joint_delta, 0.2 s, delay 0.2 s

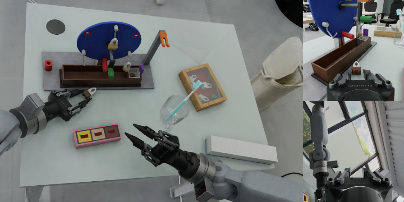R joints -31 37 -60 95 -28 32 48, 392 -7 207, 41 86 32, 37 -47 80, 30. L joints 33 -44 38 -73 -49 -6 22, 577 70 14, 52 -75 -40, -82 -57 0, 32. Camera 161 195 880, 40 -33 -86, -13 -94 31

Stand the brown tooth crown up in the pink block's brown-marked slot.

R500500500500500500500501 L499498500504500499502477
